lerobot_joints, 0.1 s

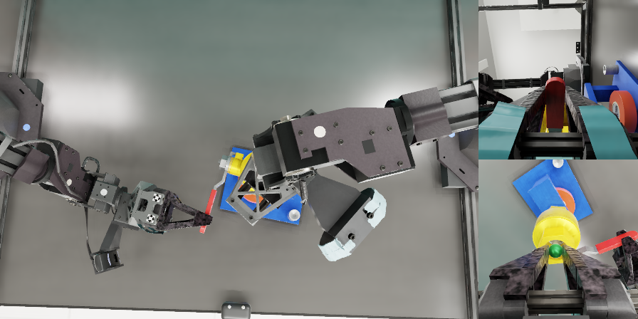R joints 14 16 -16 -1 91 -124, -107 -51 221, 2 -2 -100, -75 66 -3, 14. L joints -29 21 52 -16 -73 96, -171 52 129, -24 -97 -1, 3 0 -100, 18. Camera -194 5 811, 18 -1 -98, 3 -100 1
{"right_j1.pos": 14.5, "right_j2.pos": 16.0, "right_j3.pos": -15.7, "right_j4.pos": -1.2, "right_j5.pos": 91.0, "right_j6.pos": -123.8, "right_grip.pos": 23, "left_j1.pos": -28.7, "left_j2.pos": 20.9, "left_j3.pos": 51.8, "left_j4.pos": -16.3, "left_j5.pos": -73.2, "left_j6.pos": 96.5, "left_grip.pos": 29}

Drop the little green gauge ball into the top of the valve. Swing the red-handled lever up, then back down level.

{"right_j1.pos": 12.7, "right_j2.pos": 16.9, "right_j3.pos": -16.8, "right_j4.pos": -0.1, "right_j5.pos": 90.6, "right_j6.pos": -125.6, "right_grip.pos": 0, "left_j1.pos": -28.7, "left_j2.pos": 20.9, "left_j3.pos": 51.8, "left_j4.pos": -16.3, "left_j5.pos": -73.2, "left_j6.pos": 96.5, "left_grip.pos": 11}
